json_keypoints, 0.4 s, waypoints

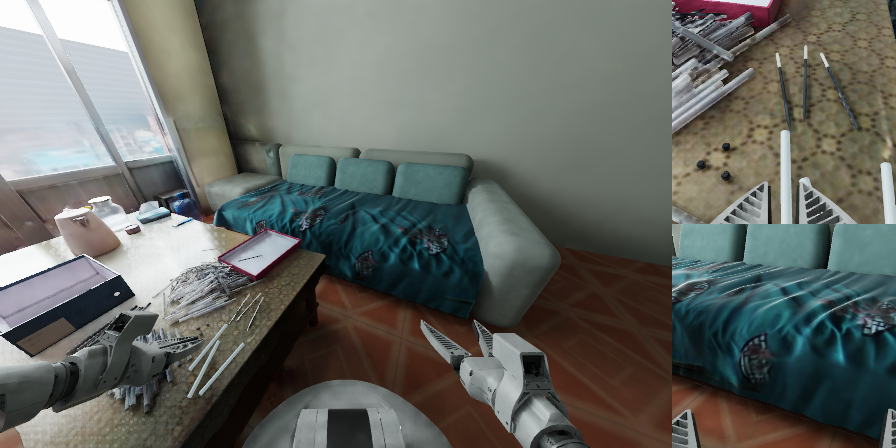R 333 -257 133, 93 0 -37, 0 -100 0, 119. L 339 406 59, 65 -19 -73, -28 -96 0, 16. Base. Camera 37 23 593, 87 0 -49, 0 -100 -1
{"right": {"points": [221.4, -257.1, 178.4, 332.9, -188.0, 133.4, 332.4, -327.0, 133.4]}, "left": {"points": [260.7, 428.4, 146.6, 334.1, 388.3, 58.6, 344.2, 423.4, 58.6]}, "base": [0.0, 0.0, 0.000]}

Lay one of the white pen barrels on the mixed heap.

{"right": {"points": [221.4, -257.1, 178.4, 332.8, -188.0, 133.3, 332.4, -327.0, 133.3]}, "left": {"points": [271.6, 423.3, 105.5, 344.8, 383.1, 17.5, 355.0, 417.5, 17.5]}, "base": [-0.1, 0.1, 0.000]}
